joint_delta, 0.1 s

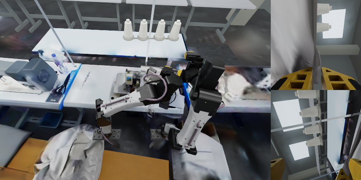R joints -15 66 124 -75 -18 91, 218 -223 534, 96 8 -28, -29 9 -95, 81. L joints -78 98 115 -32 -64 -99, 234 -155 476, 97 -22 -11, 9 -10 99, 9. Camera -190 21 929, 54 -2 -84, -1 -100 2

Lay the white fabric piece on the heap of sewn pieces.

R527507460484525497499 L500500500500500500491
